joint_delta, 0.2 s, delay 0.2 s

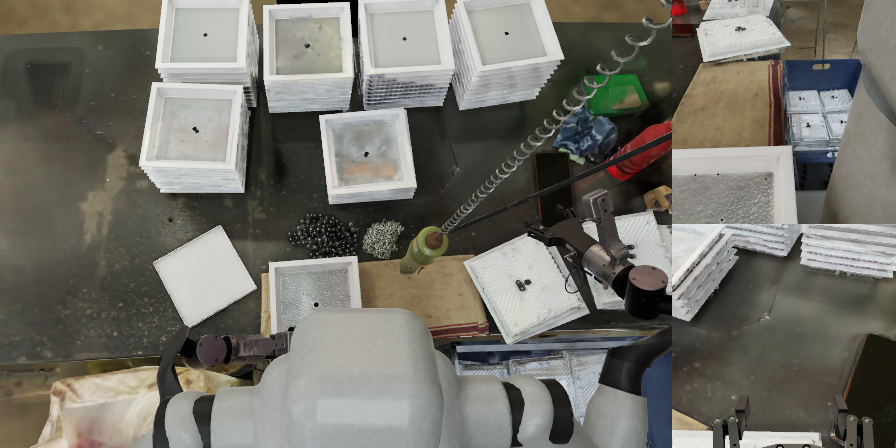R joints -33 35 44 -110 20 35 53, 362 -428 162, 74 33 -59, 39 -92 -2, 71. L joints 45 33 3 -126 10 1 -62, 127 64 50, 3 -82 -57, -100 -3 0, 11. Camera 45 30 1207, 30 -2 -96, -4 -100 0

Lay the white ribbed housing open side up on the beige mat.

L492517518517496494518489
